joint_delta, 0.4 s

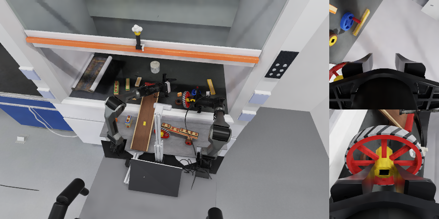R joints -2 81 -52 67 56 13, 321 -141 147, 42 74 -52, 55 25 80, 28. L joints -27 99 -65 53 -29 15, 411 -22 194, 62 -77 -16, 46 19 87, 44. Camera -461 -101 1108, 57 10 -82, 17 -98 1

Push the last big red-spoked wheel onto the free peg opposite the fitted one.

R531518517640497490484 L590485568665203431500
